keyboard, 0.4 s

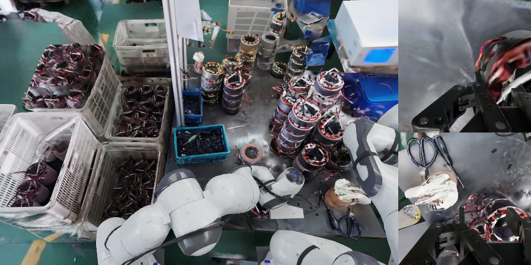R 570 825 409, -1 100 0, -91 0 41, 59. L 329 1116 350, -1 100 0, -100 -1 -3, 25. Camera 1163, -1 82 57, 100 1 0

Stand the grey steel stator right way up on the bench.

R> x1 L> s1 x20
